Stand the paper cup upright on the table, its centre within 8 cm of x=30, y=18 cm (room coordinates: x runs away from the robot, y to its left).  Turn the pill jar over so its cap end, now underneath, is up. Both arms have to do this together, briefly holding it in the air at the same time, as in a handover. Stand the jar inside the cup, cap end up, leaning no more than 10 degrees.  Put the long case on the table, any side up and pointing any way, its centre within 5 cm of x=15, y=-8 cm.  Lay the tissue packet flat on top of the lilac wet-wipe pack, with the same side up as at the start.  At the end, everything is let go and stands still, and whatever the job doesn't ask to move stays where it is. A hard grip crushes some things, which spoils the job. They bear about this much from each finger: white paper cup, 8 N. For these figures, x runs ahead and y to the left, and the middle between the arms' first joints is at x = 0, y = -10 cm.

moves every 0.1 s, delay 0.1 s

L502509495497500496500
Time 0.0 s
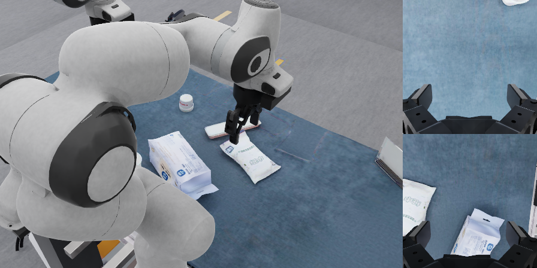C543 R528665426497600498440497420085e458578334 L432663503498600500439499421085e359578410

L504519491493500492500
L506533484488501486500
L507540481486501483500
L509545479484501481500
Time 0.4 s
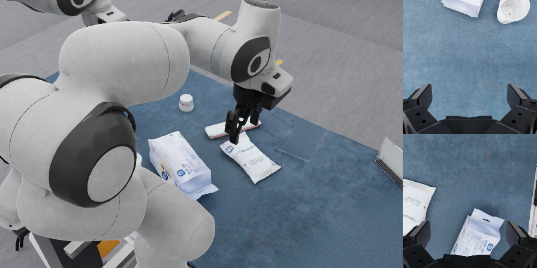C543 R528665426497600498440497420085e458578334 L433672498512598487438497422085e357578412

L510547479484501480500
L510547479484501479500
L509546478484501480500
L506544477483501480500
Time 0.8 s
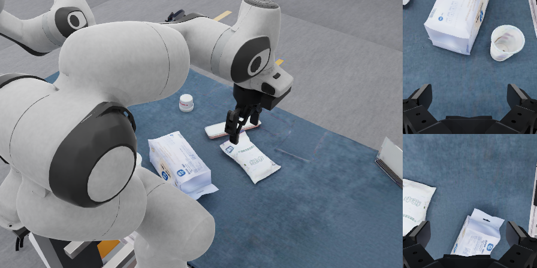C543 R528665426497600498440497420085e458578334 L437692488539585464436497423085e358575426

L504543477484501480500
L499542475484501480500
L495541473483501480500
L493537475485501481500
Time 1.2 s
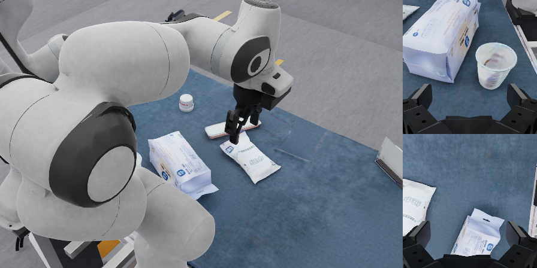C543 R528665426497600498440497420085e458578334 L437709475560558445434497425085e376573450

L493536476486501481500e616549574
L494529480488500485500e582553562
L495522485490499488500e550549551
L498511494495500493500
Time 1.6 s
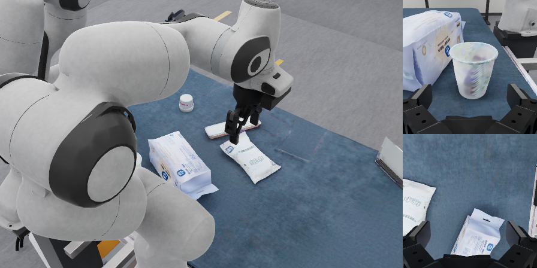C543 R528665426497600498440497420085e458578334 L434722465569532435432498426085e412587475

L500504499498500497500
hold
hold
hold
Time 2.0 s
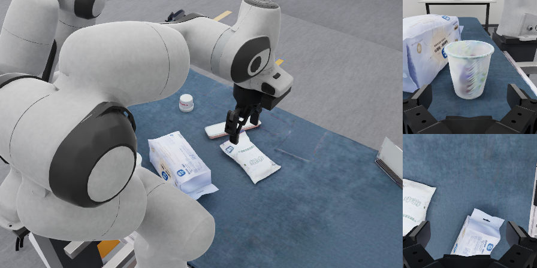C543 R528665426497600498440497420085e458578334 L433723464571527435432499426085e417594481

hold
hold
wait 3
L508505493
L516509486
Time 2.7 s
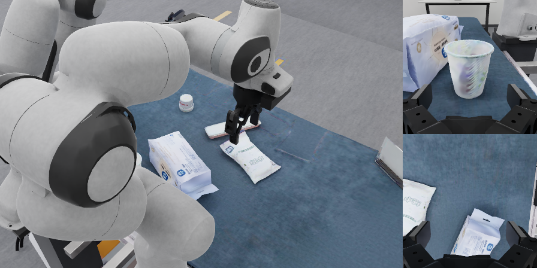C543 R528665426497600498440497420085e458578334 L434724464571527435432499426085e417594481

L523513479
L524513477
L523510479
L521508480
